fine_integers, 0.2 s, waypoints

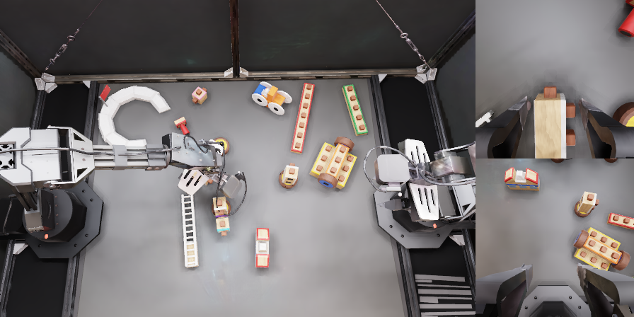R 2 -294 235, 0 43 -90, 100 0 0, 50. L 124 119 17, 14 22 -96, 83 -55 0, 56. Camera -146 0 925, 31 0 -95, -3 -100 -1
241,-29355,23491,-19790,-19729,-4489,5045,12358,11867,1703,-26350,-14159,-3533,5568

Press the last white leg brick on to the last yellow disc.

241,-29355,23493,-19791,-19728,-4489,5144,12463,11972,1590,-26291,-14160,-3533,5577
